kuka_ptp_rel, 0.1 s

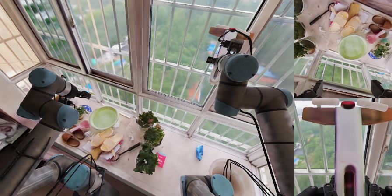R joints 93 -115 94 -131 -110 -170, 455 -315 1107, 84 -30 -44, -34 -94 0, 51. L joints 72 -126 112 -103 -80 -15, 379 442 860, 48 2 -88, 0 100 2, 88. Camera -112 27 1431, 67 2 -74, 6 -100 3

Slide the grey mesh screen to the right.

R: PTP_REL {A1 -0.26, A2 1.49, A3 -4.47, A4 2.60, A5 0.19, A6 -0.17}
R: GRIP(10.6)
L: GRIP(87.3)
